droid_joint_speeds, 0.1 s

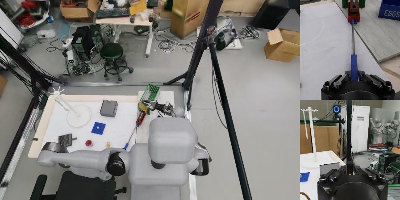R joints -49 71 7 107 15 -26 -41, 479 108 227, 39 90 -17, 92 -40 0, 17. L joints 97 6 31 -134 -40 -26 -45, 154 251 24, 63 -27 -73, -39 -92 0, 16. Camera -105 30 1365, 47 1 -88, 1 -100 -1

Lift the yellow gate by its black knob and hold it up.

[0.00, 0.00, 0.00, 0.00, 0.00, 0.00, 0.00, 0.95, 0.05, 0.01, 0.08, 0.03, 0.10, -0.09, -0.06, 1.00]
